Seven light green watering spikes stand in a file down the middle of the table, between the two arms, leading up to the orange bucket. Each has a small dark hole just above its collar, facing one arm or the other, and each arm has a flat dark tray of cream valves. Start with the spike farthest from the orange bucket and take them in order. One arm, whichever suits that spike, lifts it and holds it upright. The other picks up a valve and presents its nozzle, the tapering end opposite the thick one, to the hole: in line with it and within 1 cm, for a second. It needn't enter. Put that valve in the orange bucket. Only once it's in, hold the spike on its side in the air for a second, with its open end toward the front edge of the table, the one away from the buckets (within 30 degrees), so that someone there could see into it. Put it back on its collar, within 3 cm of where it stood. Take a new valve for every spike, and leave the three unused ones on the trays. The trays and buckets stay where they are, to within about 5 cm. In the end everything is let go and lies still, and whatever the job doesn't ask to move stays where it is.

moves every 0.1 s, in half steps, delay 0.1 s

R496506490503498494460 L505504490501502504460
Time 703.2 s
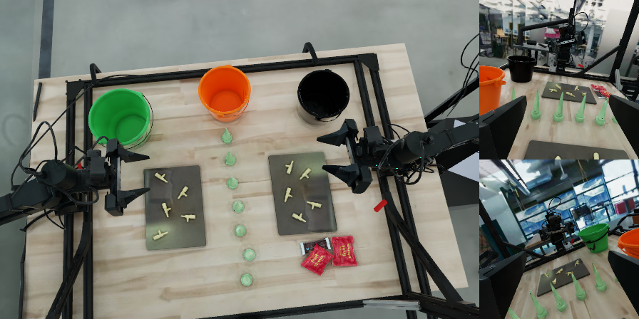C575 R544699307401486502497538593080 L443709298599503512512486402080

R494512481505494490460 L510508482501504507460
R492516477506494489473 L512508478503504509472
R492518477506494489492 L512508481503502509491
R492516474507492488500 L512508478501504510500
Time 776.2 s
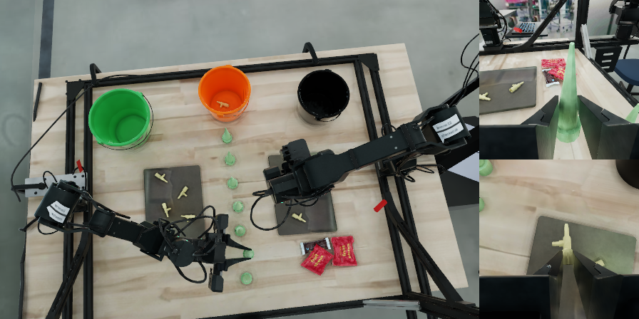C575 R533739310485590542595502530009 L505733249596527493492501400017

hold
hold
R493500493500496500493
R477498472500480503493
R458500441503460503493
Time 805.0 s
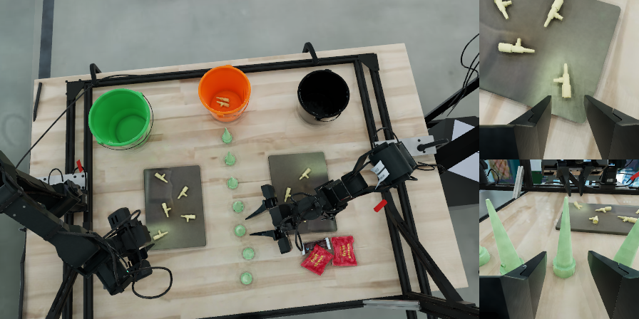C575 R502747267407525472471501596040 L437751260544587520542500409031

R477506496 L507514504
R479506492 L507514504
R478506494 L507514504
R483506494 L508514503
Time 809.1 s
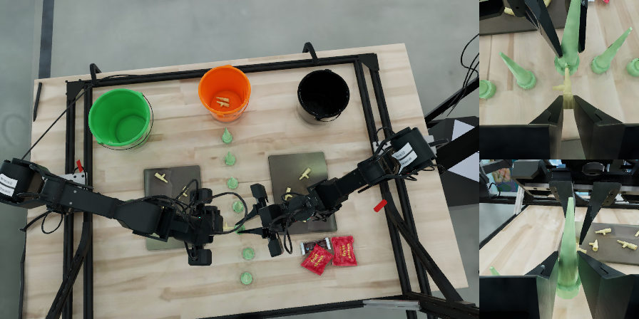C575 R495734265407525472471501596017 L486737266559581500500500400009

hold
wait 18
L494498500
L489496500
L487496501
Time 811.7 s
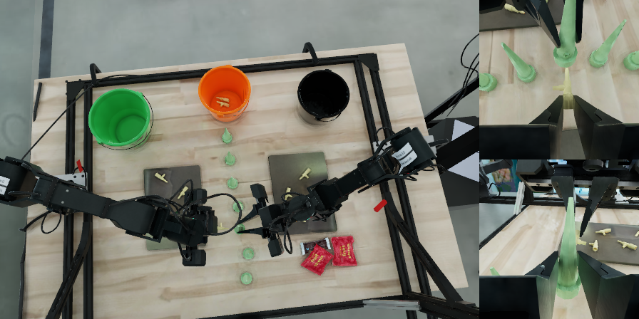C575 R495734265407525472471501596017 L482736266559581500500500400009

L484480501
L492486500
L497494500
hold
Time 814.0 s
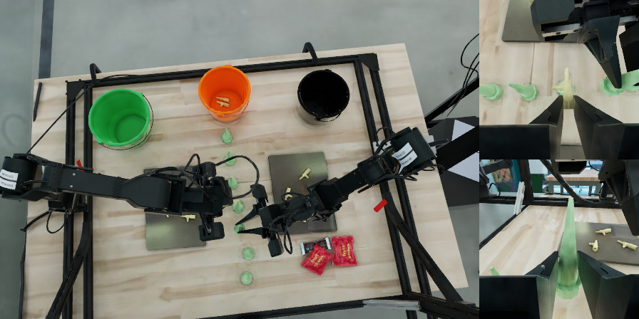C575 R495734265407525472471501596017 L493728288551585510517501402009

L536474647500474511492
L523476659497472511492
L509480662495474513492
L496482663495474510492
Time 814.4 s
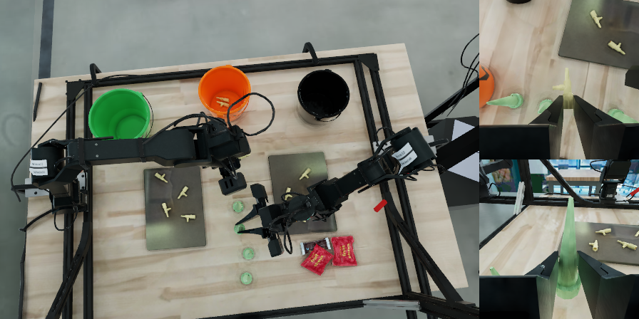C575 R495734265407525472471501596017 L498723319542589517536502407009

L482486656495474510492
L468490648495476510492
L460490630494478508492
L460492612494482505492
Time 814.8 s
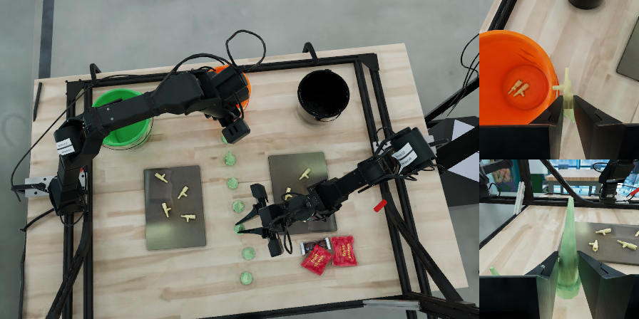C575 R495734265407525472471501596017 L493721349533592521551501414009

L463494589496486504492
L470498564497490503492
L480498538499494501492
L493500512
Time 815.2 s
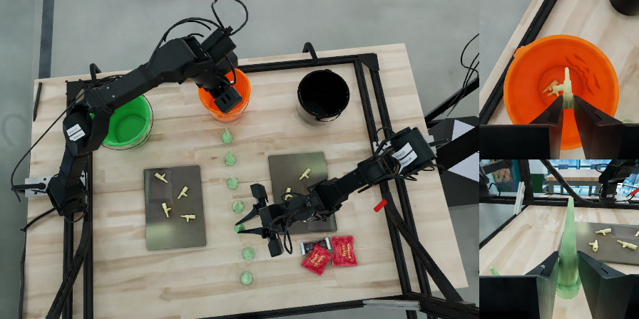C575 R495734265407525472471501596017 L487720363529593521558500418009

hold
hold
hold
hold
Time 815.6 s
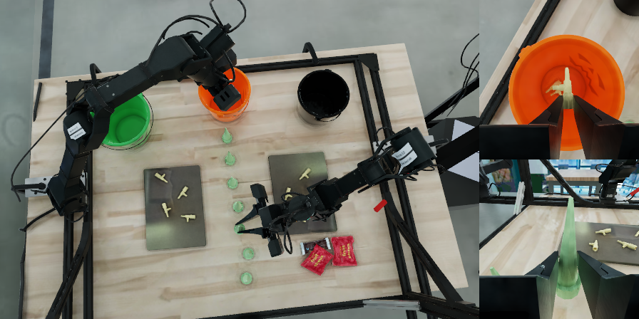C575 R495734265407525472471501596017 L487721363529594521558500418009

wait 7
L501510501499500501492
L503520503497500503492
L504528502496500504492
L506528503497500506492
L504528502
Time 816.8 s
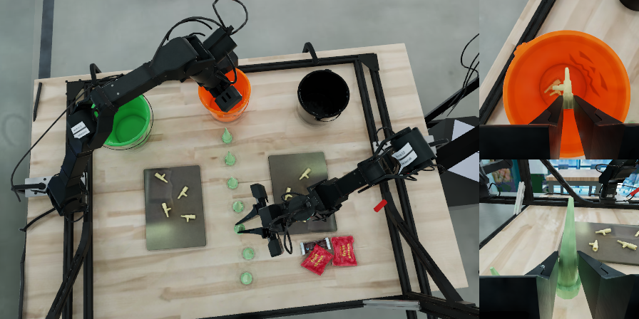C575 R495734265407525472471501596017 L487725363527595518558500418009

L504528502497500503492
L503528503496500504492
L504526502
L504526502498500504492
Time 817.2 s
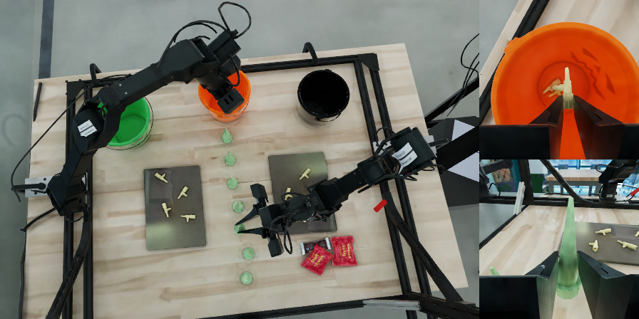C575 R495734265407525472471501596017 L488730364524595517558500418009

L504528502497500506492
L504528504497500506492
L504528502
L504528502498500504492
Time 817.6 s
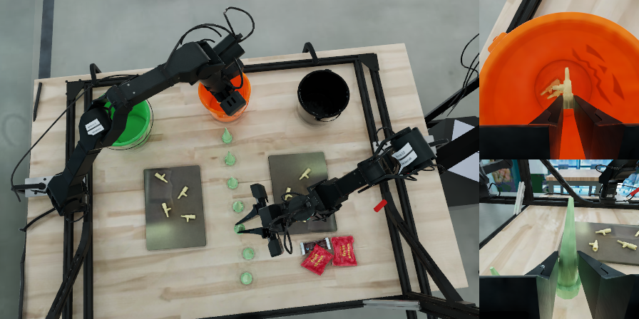C575 R495734265407525472471501596017 L489736364522597515557500418009

L504528502497500506492
L503526503
L504528502496500504492
L504528502
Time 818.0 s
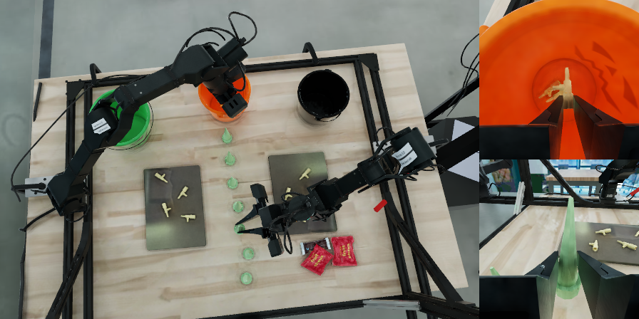C575 R495734265407525472471501596017 L489742365519597513557500418009

L504528502497500506492
L503518500500500503514
L501506501500500500513
L501500501500500500510
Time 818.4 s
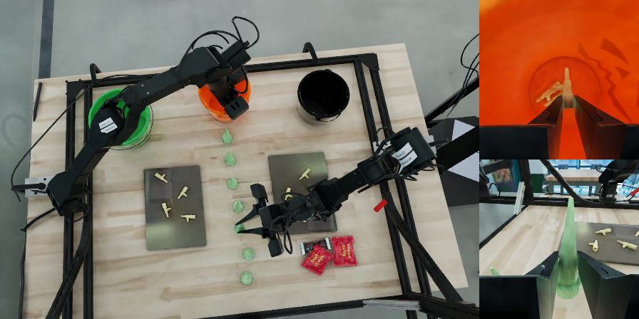C575 R495734265407525472471501596017 L490745365517598512557500418019

hold
L499490499501500499500
L496478498502500496500
R501502499458510487490 L497470497503500494500
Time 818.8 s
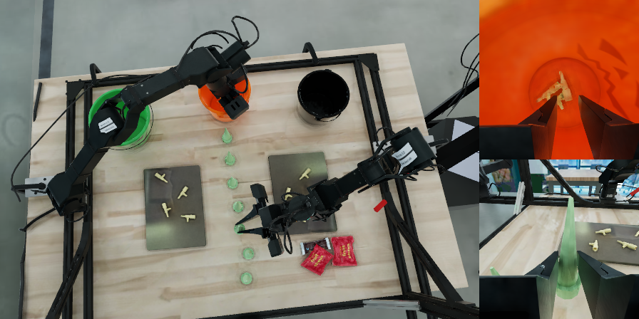C575 R495734265407525472471501596017 L489743365518598512557500418020

R499500499414520476490 L497468497503500494500
R500502500395526470490 L497470497504500496500
R500502500402524471490 L497472497504500496500
R500500500436516481490 L499482499
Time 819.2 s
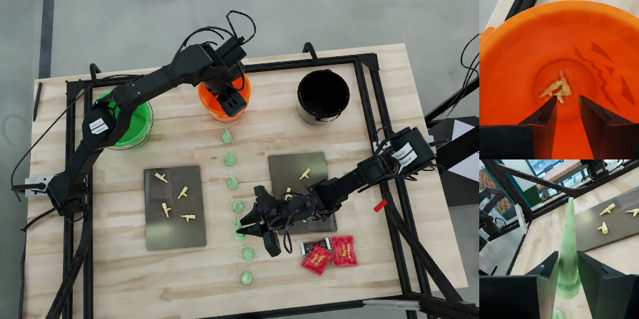C575 R495733265407524473493560579017 L489737364521597515557500418020

R500498500440514482490 L499484499502500496500
R500500500437516482490 L497482500
R500500500430516481490 L497482497503500497500
R501500499459510489490 L499486499
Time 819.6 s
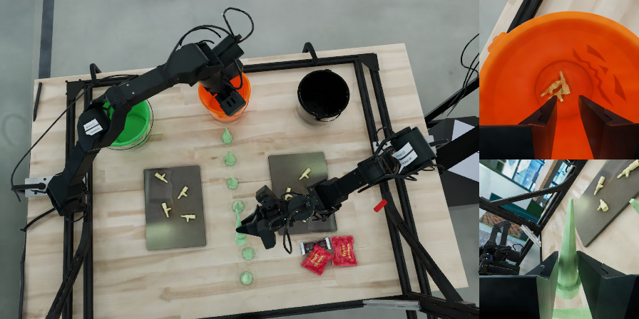C575 R495733265407524474510588546017 L488734364523596516558500418020

R500502500465508489490 L499488499
R499502501455510487490 L499488499500500497500
R500500500448512486490 L499484499
R500500500454512486490 L499488499501500499500
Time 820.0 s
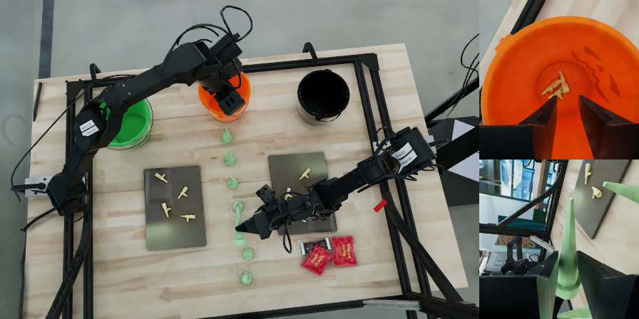C575 R495733266407525474521596517017 L488732364525595517557500418020

R501502499468508489490 L500490500
R500500500485504495490 L500490500501500499500
L499490499
L499492499
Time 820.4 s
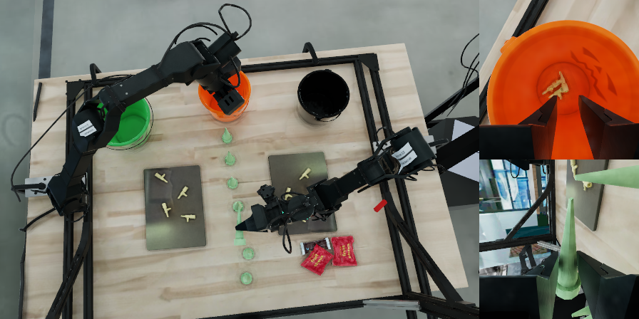C575 R495733266407526474526597503017 L488730364525595518557500418020

L499494499501500499500
L499492499
L500494500
L501494499501500499500
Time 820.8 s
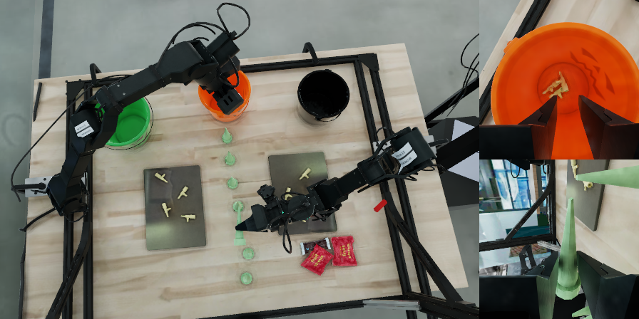C575 R495733266407526474526597503017 L488729363526595518557500418020

L501492499
L500494500
L500490500500500497500
L499490499
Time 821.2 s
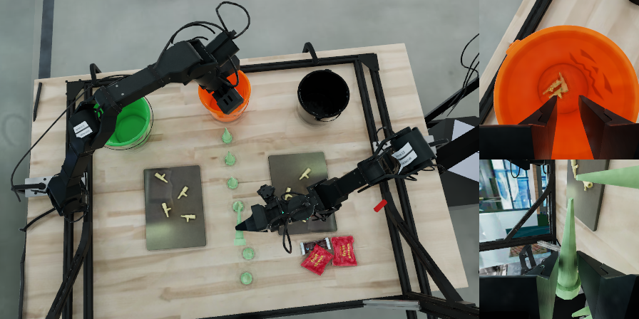C575 R495733266407526474526597503017 L488728363527594519557500418020

L499494499
L500494497501500499500
L499492496
L500494497501500499500
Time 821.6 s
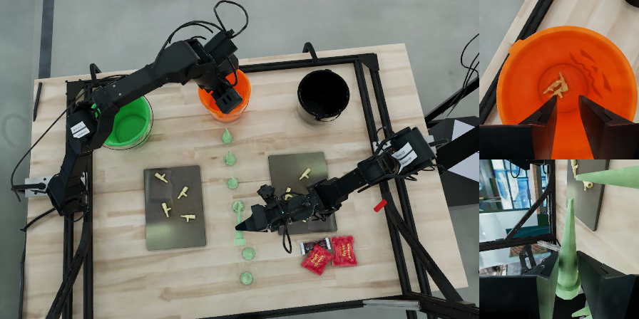C575 R495733266407526474526597503017 L487726363528594520557500418020

hold
hold
hold
hold
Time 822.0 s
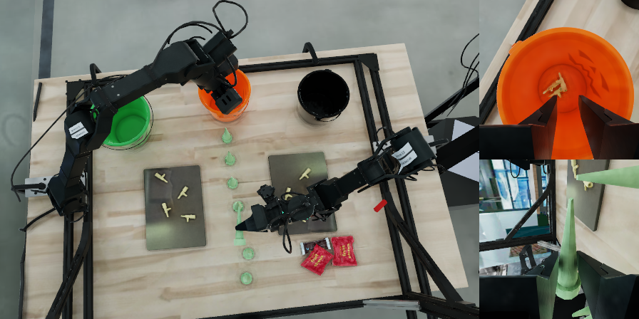C575 R495733266407526474526597503017 L487726363528594520557500418020

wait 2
R500500500542490513490 L497496491503502497520
R500500500586480524490 L495494480503506494520
R500500500608474530490 L495494474504506493512
R500500500608474530490 L494494476504506493500
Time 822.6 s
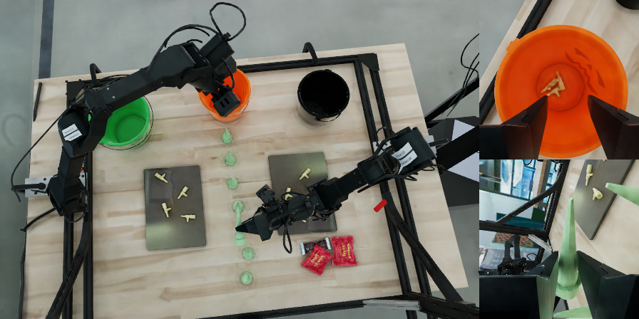C575 R495733265407525474510587549017 L487725360532593521555500417039

R500500500608472530490 L494494476504506493500
R499498499608472530490 L495494474504506493500
R499498499609472532490 L495494474504506493500
R500498500606474532490 L495494474504508493500
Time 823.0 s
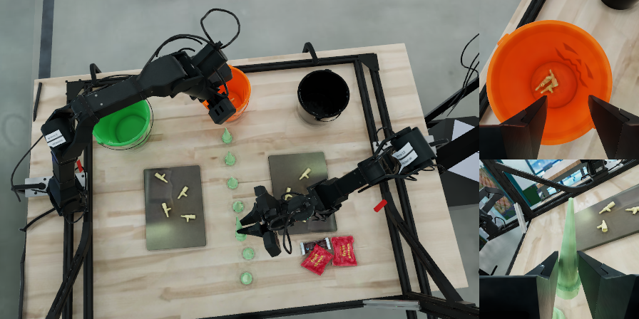C575 R495734265407525472480529594017 L486723355537590523552500415039

R500510500564484519490 L492494474504506493500
R500522500521496505490 L495494474503506492500
R500526500 L495494474503506492500
R500526500 L495494474504506493500
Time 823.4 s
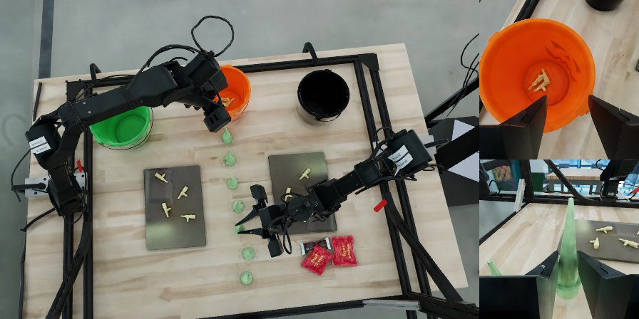C575 R495737265407525472471501596017 L485722350543587523548499412039

R500526500 L495494474504506493500
R499526499 L494496473504506493500
R499526499 L497496473503508492500
R499526499 L497498473503508492500
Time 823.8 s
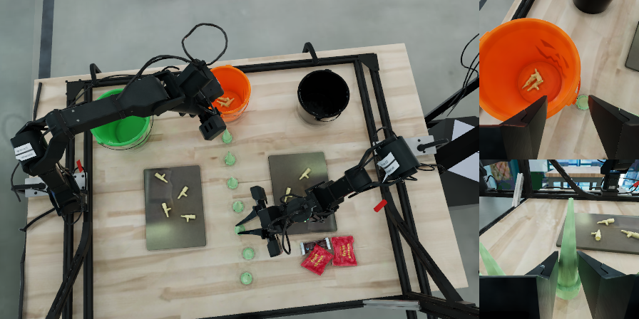C575 R495743265407526472471501596017 L483720345548584524545500411039

R500526500 L497504473503506494500
R500526500 L499506473503506494500
R499520499 L501508475503506492500
R497514500 L501510475503506492500
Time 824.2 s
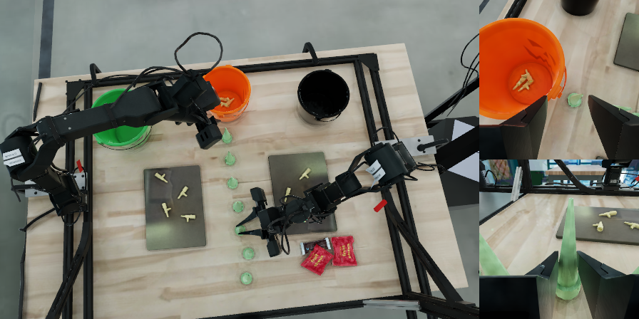C575 R495747265407526472471501596017 L483721340553581523541499409039

R499508501 L501510475503506492500
R499506501 L502512473503508492500
L502512476503506492500
R500502500 L504512475503506492500
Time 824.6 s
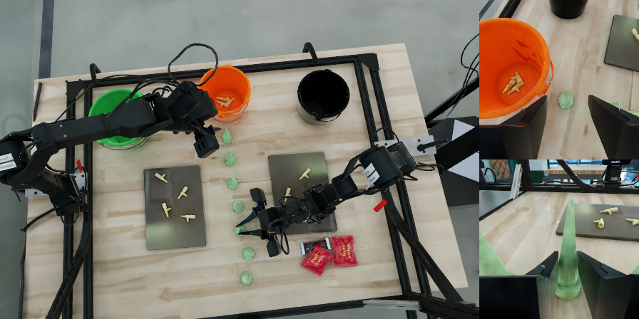C575 R495749265407525472471501596017 L484723334560577523536499407039

R500502500500500500525 L504512475502506493500
R500502500500500500525 L502510476503506494500
R500502500500500500520 L502512476503506494500
L502512476503506492500
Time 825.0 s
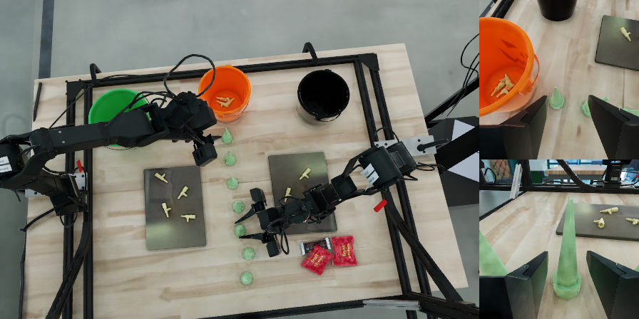C575 R495749265407525472471501596040 L484725329564574521532499405039

R511498503 L504512475503506492500
R522496506 L501512475503506492500
R527494508 L502512476503506492500
R527492508 L502512476502506493500
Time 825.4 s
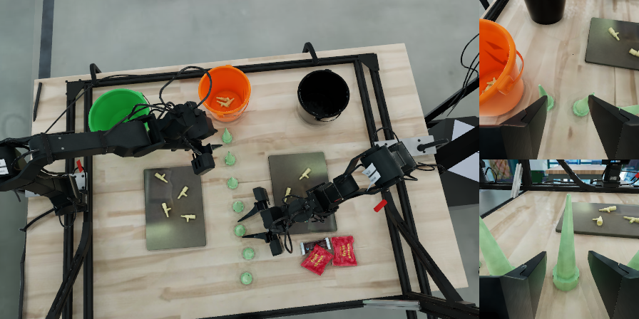C575 R499748266407525472471501596040 L485728325569569520528500404039

R525494509 L504510475502506493500
R527496511 L502510473502506490500
R524498511511496495491 L502512473502506490500
R521500511524492488491 L502514476502506493500
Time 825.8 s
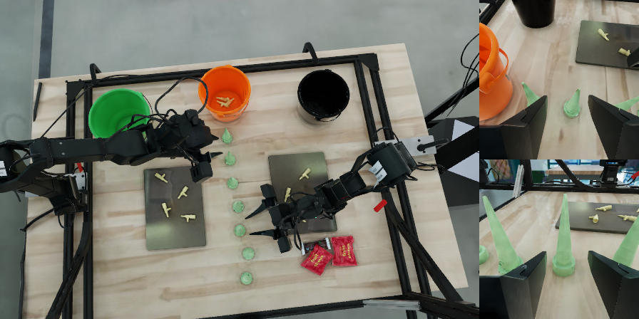C575 R504747268408526472471500596037 L485729320574565518524499403039

R521502511532488484494 L502512476502506493500
R522504515533488483500 L501512475502506493500
R524504516530488483500 L501512475502506493500
R525504515527488483500 L501512475502506493500
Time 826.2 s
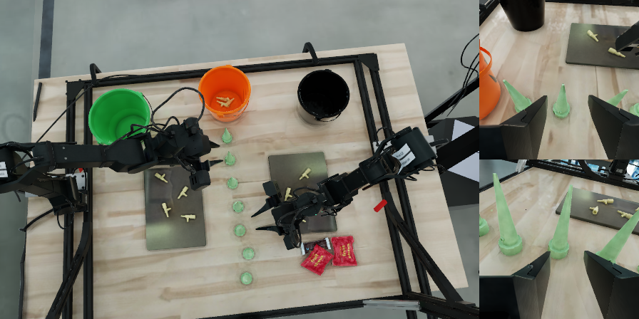C575 R508748271414544472462482591032 L486732315578561516520500402039

R525504518525486482500 L504510475502506490500
R524502516523486484500 L502514476500506492500
R522502518522486485500 L501514475502506493500
R522502515519486485500 L501512475502506493500
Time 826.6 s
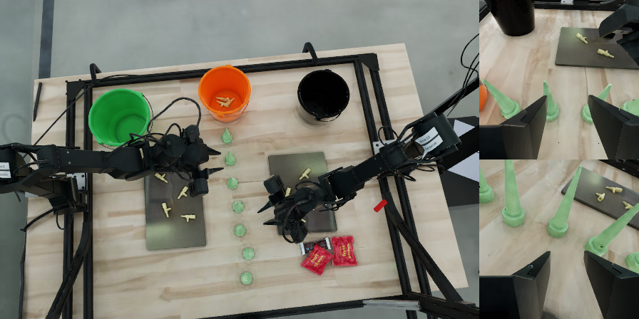C575 R514749275423558473451473583032 L486733310582556513516499401039

R522502518518484484500 L502512476503506492500
R521502519518484484500 L502512476500506492500
R518502522515484484500 L502514473500506492500
R518502522515484484500 L501512475502506493500
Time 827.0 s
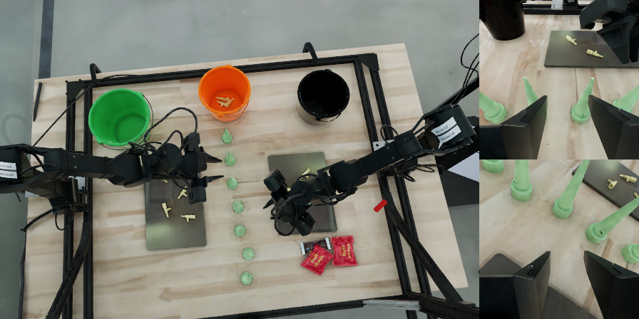C575 R518749279433569472439471573032 L487736305586550510512499401039

R519500520512482483500 L501514475502506493500
R519500520510482485500 L502512476500506492500
R518500522508482485500 L502512476500506492500
R518500522508484485500 L501512475502506493500
